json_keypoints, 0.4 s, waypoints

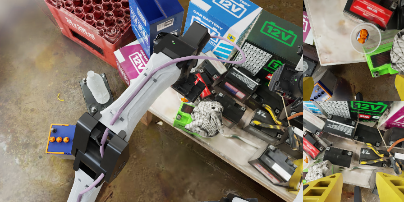R 301 -351 324, 37 -17 -92, -42 -91 0, 38. L 375 -99 210, 16 -14 -98, -67 -74 -1, 94. Camera 69 0 892, 35 -2 -94, -6 -100 0
{"right": {"points": [256.9, -331.0, 433.8, 313.2, -324.7, 324.1, 288.6, -377.3, 323.8]}, "left": {"points": [356.2, -82.8, 327.4, 337.0, -141.4, 209.8, 413.6, -57.5, 210.4]}}

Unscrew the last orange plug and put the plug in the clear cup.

{"right": {"points": [256.9, -331.0, 433.8, 312.9, -325.2, 324.1, 288.8, -376.8, 323.9]}, "left": {"points": [355.7, -82.4, 329.6, 336.8, -141.5, 212.1, 413.7, -57.4, 212.8]}}
